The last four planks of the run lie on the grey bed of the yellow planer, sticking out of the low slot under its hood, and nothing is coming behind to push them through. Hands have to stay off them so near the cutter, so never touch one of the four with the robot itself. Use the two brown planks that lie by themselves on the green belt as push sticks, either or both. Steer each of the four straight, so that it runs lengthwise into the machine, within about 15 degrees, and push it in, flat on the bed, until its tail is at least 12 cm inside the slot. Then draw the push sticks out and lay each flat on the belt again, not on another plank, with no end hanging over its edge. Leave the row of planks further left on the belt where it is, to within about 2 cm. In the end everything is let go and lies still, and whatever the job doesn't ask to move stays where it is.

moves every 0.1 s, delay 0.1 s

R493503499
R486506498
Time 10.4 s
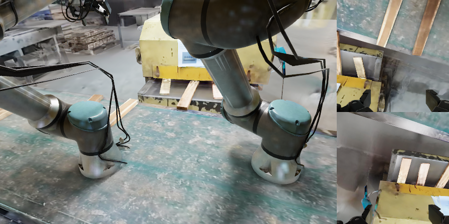C531 R609538478504587549400500508088 L425538490505587549400503505088

R473511497499501500500
R463515496498502500500
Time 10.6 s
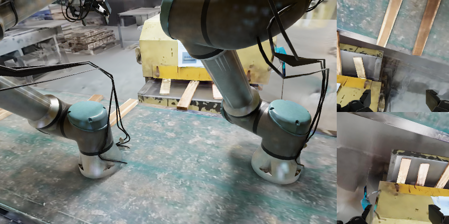C531 R608539478504587549400500508088 L425538490505587549400503505088

R442524494497503501500
R424532492496504501500
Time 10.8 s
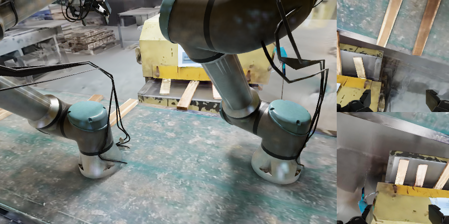C531 R604540477504588548400500509088 L425538490505587549400503505088

R409538490496505501500
R400542488496505501500
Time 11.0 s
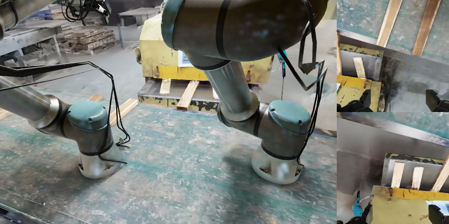C531 R595544476504589546401499511088 L425538490505587549400503505088

R395544487496505501500
R392545486496505501500
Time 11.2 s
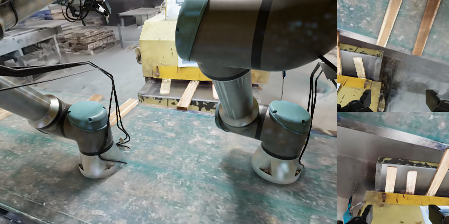C531 R583549475505589544401499513088 L425538490505587549400503505088

R390546486496506501500
R389547486495506501500
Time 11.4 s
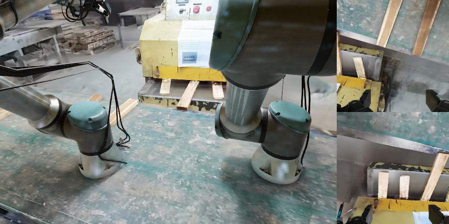C531 R571554474505590543401499515088 L425538490505587549400503505088

R389547486495506501500
R389547485495506501500
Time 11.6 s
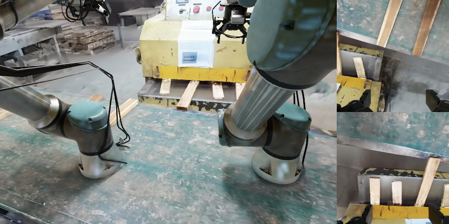C531 R557560472506591540402499517088 L425538490505587549400503505088

R389547485496505501500
R388547485496505501500
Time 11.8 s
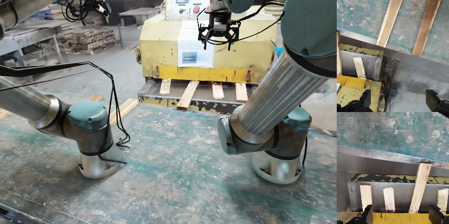C531 R544566471506592538402499520088 L425538490505587549400503505088

R388546486496505501500
R388546486496505501500
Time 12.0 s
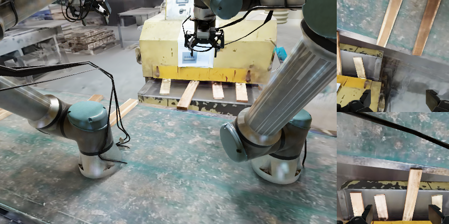C531 R531571469507593536402499522088 L425538490505587549400503505088

R388546486495505501500
R388547485495506501500
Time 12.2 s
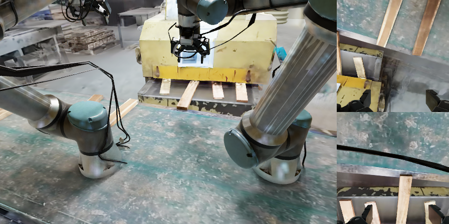C531 R518577468507594534403499524088 L425538490505587549400503505088

R388547485495506501500
R388547485495506501500
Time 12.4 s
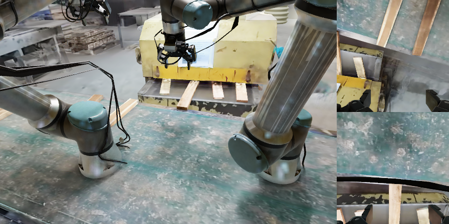C531 R505582466508594532404499526088 L425538490505587549400503505088

R388547486495506501500
R388548486495505501500
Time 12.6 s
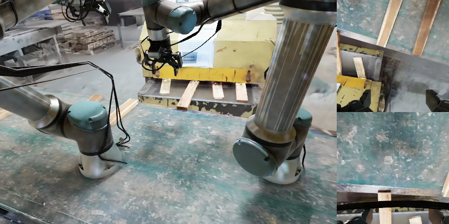C531 R491588464508595530404499529088 L425538490505587549400503505088

R388548486496505501500
R387548486495505501500
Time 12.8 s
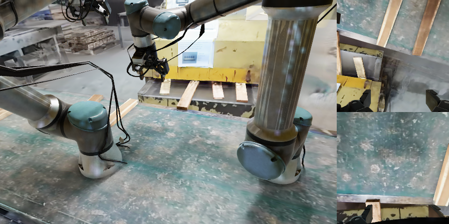C531 R478593463508596528405499531088 L425538490505587549400503505088

R387548485495505501500
R388548485495506501500
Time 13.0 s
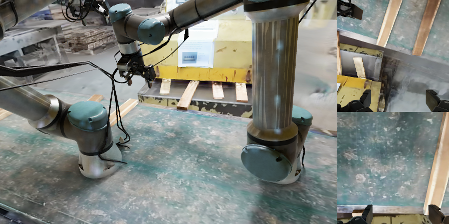C531 R465599461508596526406499533088 L425538490505587549400503505088

R390552485495506501500
R393555486495505501500
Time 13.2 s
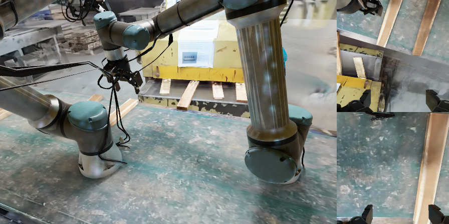C531 R451604460509597523406500535088 L425538490505587549400503505088

R414562488496504501500
R434568490497503501500
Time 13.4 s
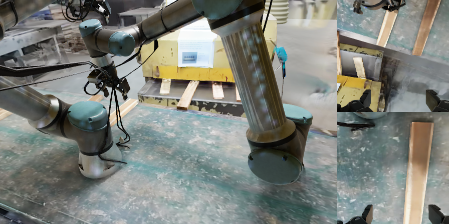C531 R438611458509597521407500538088 L425538490505587549400503505088

R458554493
R475538496
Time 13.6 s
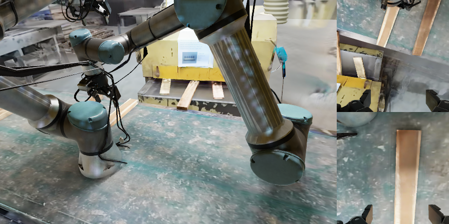C531 R430618457509598520408500539088 L425538490505587549400503505088

R487522498
R493511499
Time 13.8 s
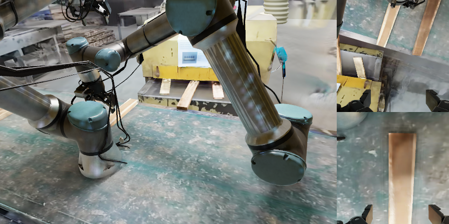C531 R426624456509598519408500539088 L425538490505587549400503505088

R497505499
hold
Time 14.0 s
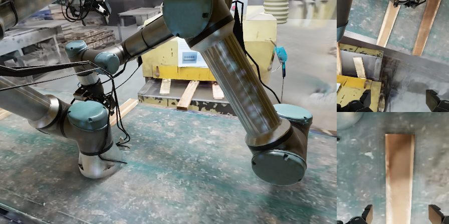C531 R425626456508598519408500540088 L425538490505587549400503505088

R501497500
R502496500
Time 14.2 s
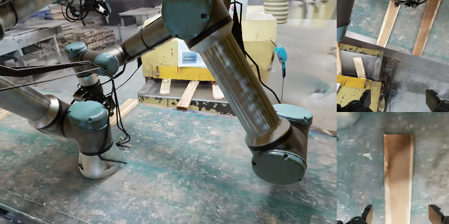C531 R425627456508598519408500540088 L425538490505587549400503505088

R502495500
R502494500
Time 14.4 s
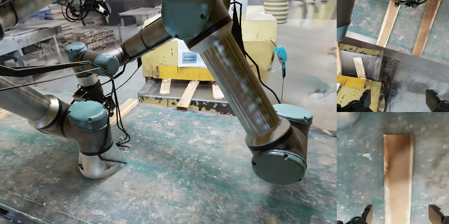C531 R424627456508598519408500540088 L425538490505587549400503505088

R503494500
R503494500
R503494500
R503494500
R503494500
R503494500
R503494500
R502496500
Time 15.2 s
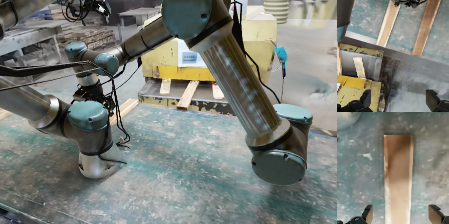C531 R425627456508598519408500540088 L425538490505587549400503505088

R501498501
hold
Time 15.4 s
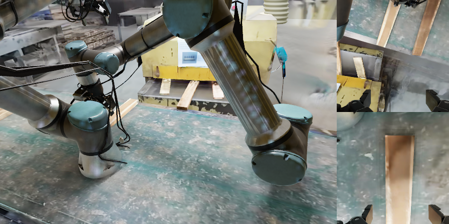C531 R425626456508598519408500539088 L425538490505587549400503505088

hold
hold
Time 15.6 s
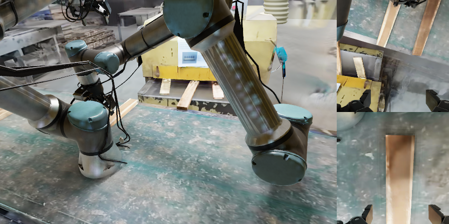C531 R425626456508598519408500539088 L425538490505587549400503505088

R499502501
R499502500
R499502500
R500512502
R500521505
R501532507500501500500
R502540508
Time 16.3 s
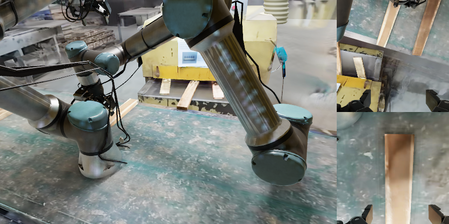C531 R425627457508598519408500540088 L425538490505587549400503505088

R502539508
R502537507
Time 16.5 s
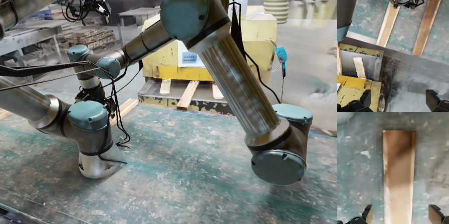C531 R425631458508598519408500540088 L425538490505587549400503505088

R502527505500501500460
R501518503500501500460
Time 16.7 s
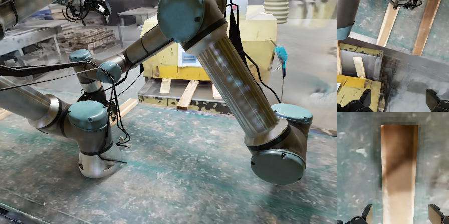C531 R425636459508598519408500540088 L425538490505587549400503505088

R501510501500501500460
R501505500
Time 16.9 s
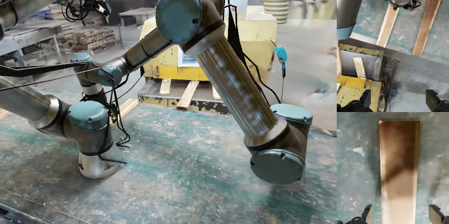C531 R425638459508598519409500540081 L425538490505587549400503505088

R500503500500501500460
R500502500500500500460
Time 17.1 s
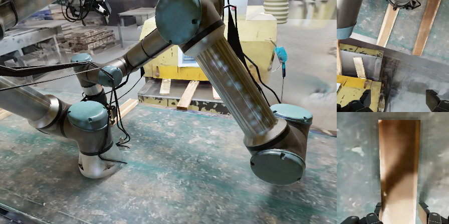C531 R426638459508598519409500541055 L425538490505587549400503505088

R500502500500500500460
R500502500500500500460
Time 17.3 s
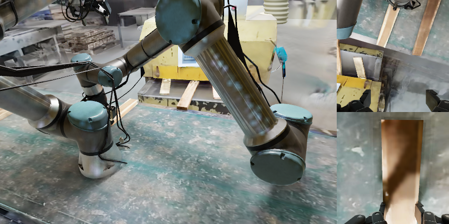C531 R426638459508598519409500541048 L425538490505587549400503505088

R500502500500500500460
R500502500
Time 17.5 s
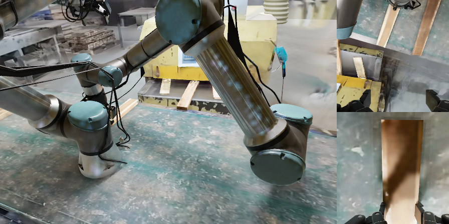C531 R425638459508598519409500541048 L425538490505587549400503505088

R500502500
R500502500
R501502499
R507485505
R514467511499499500490
R542460515495494501490
R567455517492489502490
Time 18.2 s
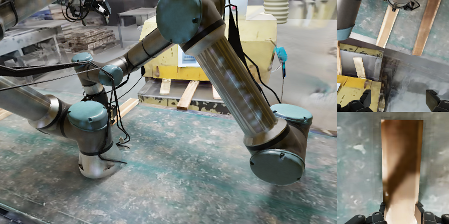C531 R427636460508598519409500541048 L425538490505587549400503505088

R591462515489484503490
R606468513487481504490
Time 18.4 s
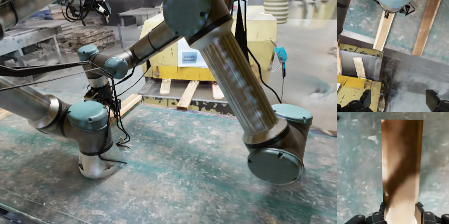C531 R434631463507598516407501537048 L425538490505587549400503505088

R614474511486480504490
R617478510486479505490
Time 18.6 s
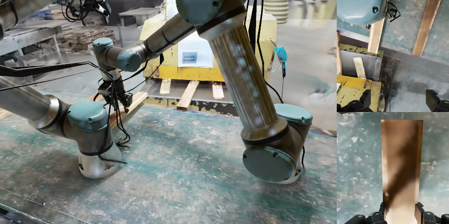C531 R446627465505599511405502530048 L425538490505587549400503505088

R606488510489481504490
R595496511492483503490
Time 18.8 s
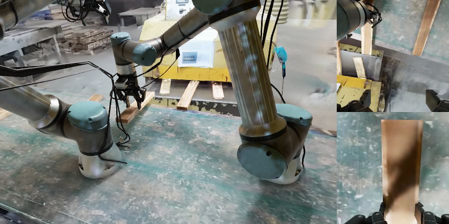C531 R460624466503600506402502521048 L425538490505587549400503505088

R578504510495486502490
R565510510497488501490
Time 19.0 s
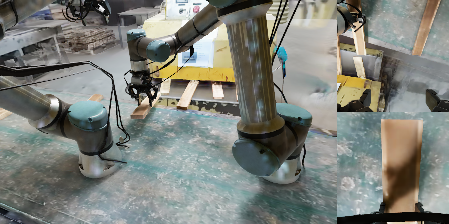C531 R472624468501600502401501514048 L425538490505587549400503505088

R544509508499492501490
R528506505500494501490
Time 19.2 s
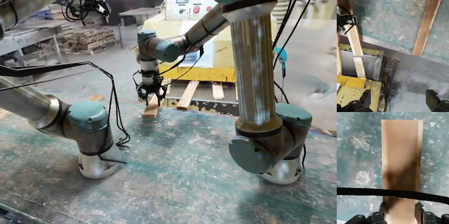C531 R481625469501600500400501509048 L425538490505587549400503505088

R515503503500497501490
R507500501
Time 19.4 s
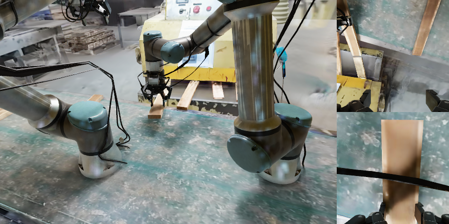C531 R485626470501600500400501506048 L425538490505587549400503505088

R503499501
hold
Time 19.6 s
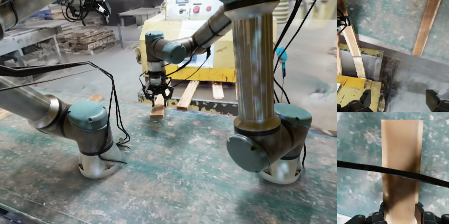C531 R486626470500600500400500505048 L425538490505587549400503505088

hold
hold
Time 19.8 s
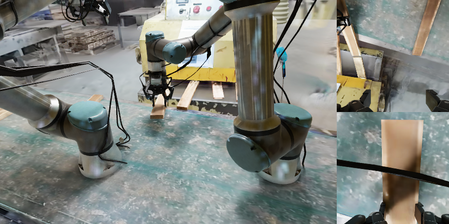C531 R486626470500600500400500505048 L425538490505587549400503505088

R499498500
R499498500
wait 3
R501500509
R502501519
R498504537500501500490
R493508550501503499490
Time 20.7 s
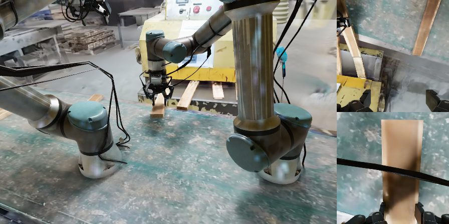C531 R486626472500600500400500505048 L425538490505587549400503505088

R487511565502505499490
R482512575504507499490
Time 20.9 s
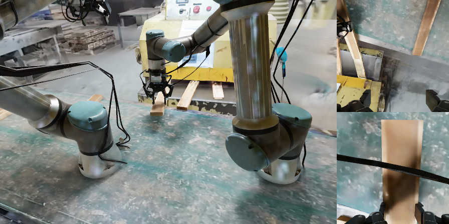C531 R485626477500600500400500506048 L425538490505587549400503505088

R480513583504508499490
R479513587505509499490
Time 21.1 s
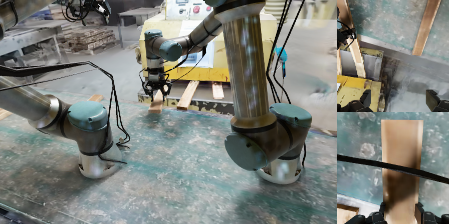C531 R483628486500600502400500509048 L425538490505587549400503505088

R480513590505509499490
R482513591505509499490
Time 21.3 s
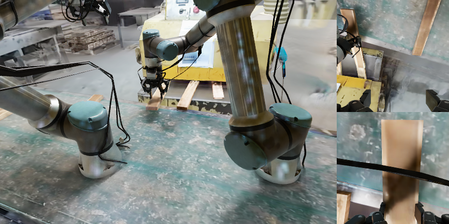C531 R480629496500600504401500512048 L425538490505587549400503505088

R484513591505509499490
R485513592505509499490
